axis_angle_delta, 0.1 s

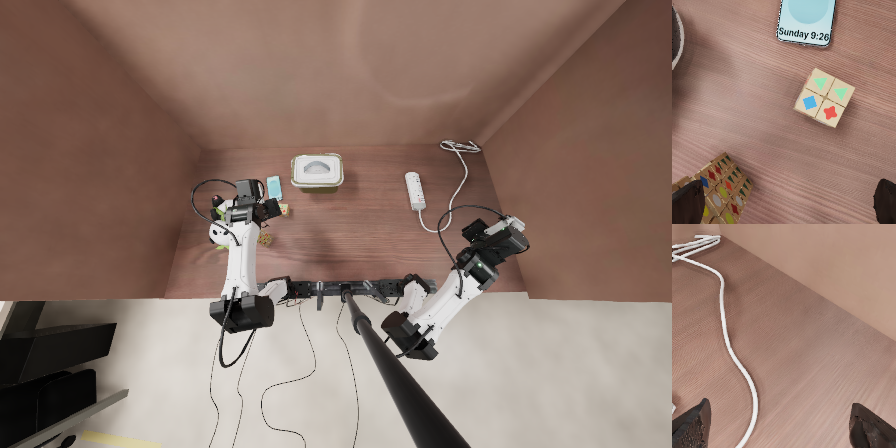R 195 -465 284, 57 -64 -51, -75 -67 1, 60. L 304 315 194, 40 15 -91, 35 -94 0, 78. Camera 26 45 891, 30 -1 -95, -1 -100 0

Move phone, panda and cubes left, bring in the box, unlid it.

right position: 0.0 0.0 0.0; gripper: 6.0
left position: 1.7 -2.0 -4.9; rotation: 0.00 0.09 -1.00 21.3; gripper: 7.7
